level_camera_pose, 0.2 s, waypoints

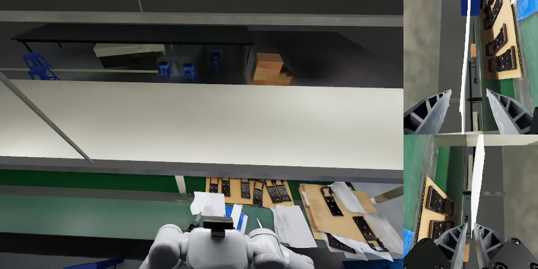R 162 1177 264, -34 7 94, -2 -100 7, 8. L -11 1171 279, 44 5 90, -3 100 -5, 47. Camera 1340, 0 76 65, 100 0 0
R540794316466507594498400507008 L497793320544505590497600495047

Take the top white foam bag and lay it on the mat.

R540794316466507594498400507000 L498793320544505590497600496046
